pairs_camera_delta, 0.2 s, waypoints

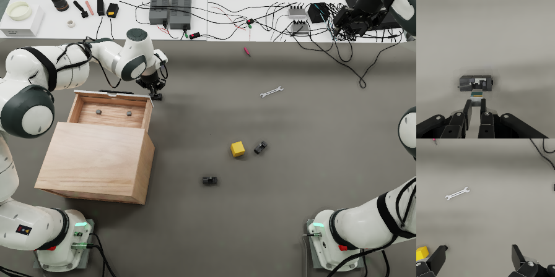R 484 -360 858, -4 42 91, 100 -2 6, 89. L -256 -225 1161, -4 37 93, 99 12 0, 16. Camera 1074, 1 -39 -92

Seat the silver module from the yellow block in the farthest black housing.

R: position x=+0 y=+0 z=+0 | L: position x=-4 y=+7 z=+7 rotation rx=-1.1 ry=+2.0 rz=-0.4 grip=-16
